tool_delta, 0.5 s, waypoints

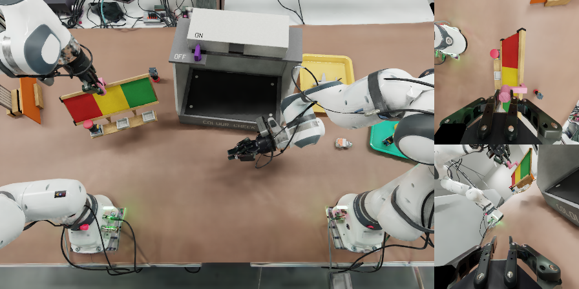R 45 912 294, -94 27 -23, -2 62 79, 30. L -422 718 481, 4 100 -1, -28 2 96, 26. Camera 1042, -1 94 35, 100 1 0

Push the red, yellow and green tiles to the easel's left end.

R500500500500500500501 L548598512499503495474
